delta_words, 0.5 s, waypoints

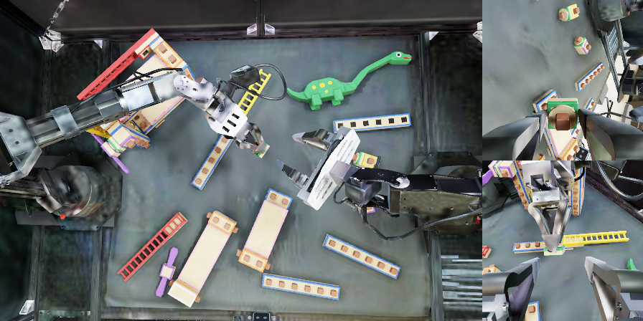R 61 634 82, -66 65 37, 55 8 83, 52. L -4 688 104, 66 63 -41, 47 -77 -44, 30. Camera 862, -6 99 10, 100 6 0

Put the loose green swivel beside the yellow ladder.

R right 117 up 60 near 52 tipnear 29 cw 9 tipleft 7 open 1 L right 3 down 52 near 2 tipaway 22 cw 28 tipleft 4 close 30
